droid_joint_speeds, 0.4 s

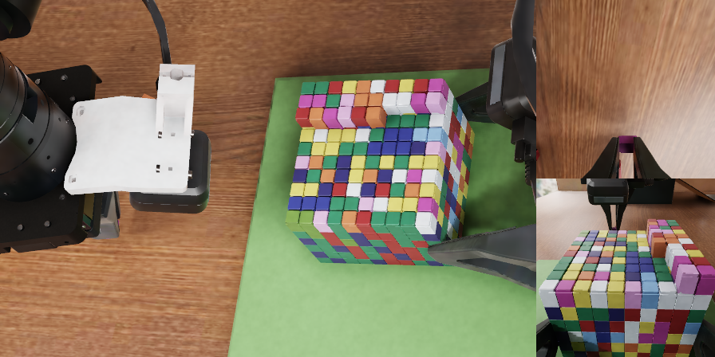R joints 15 135 48 58 -74 -28, 326 10 28, -2 99 -14, 100 2 0, 81. L joints -5 105 60 -46 -1 75, 299 228 25, -1 2 -100, -99 -17 1, 10. Camera 25 -203 698, 37 41 -83, 18 -91 -37

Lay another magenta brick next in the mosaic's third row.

[0.00, 0.00, 0.00, 0.00, 0.00, 0.00, 0.17, 0.01, 0.05, -0.04, 0.09, 0.00, 0.02, 0.96]
